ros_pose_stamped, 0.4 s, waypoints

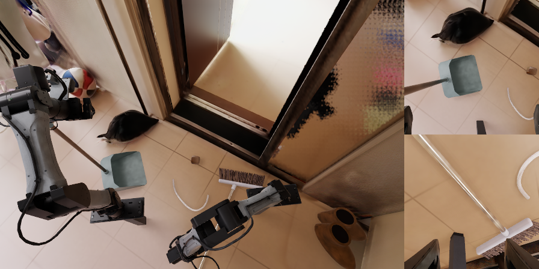R -111 -17 214, 22 -25 -94, 89 45 9, 54. L 273 372 705, 48 1 -87, 3 -100 0, 98. Camera -175 -26 1314, 47 -2 -88, -8 -100 -2
right_pose: {position: {x: -0.1113, y: -0.0168, z: 0.2141}, orientation: {x: 0.523, y: 0.836, z: -0.047, w: 0.160}}
right_gripper: {position: 0.0539}
left_pose: {position: {x: 0.2733, y: 0.3720, z: 0.7053}, orientation: {x: -0.968, y: -0.013, z: -0.250, w: 0.004}}
left_gripper: {position: 0.0982}

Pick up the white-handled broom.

right_pose: {position: {x: -0.2220, y: -0.0023, z: 0.0718}, orientation: {x: 0.261, y: 0.958, z: -0.032, w: 0.117}}
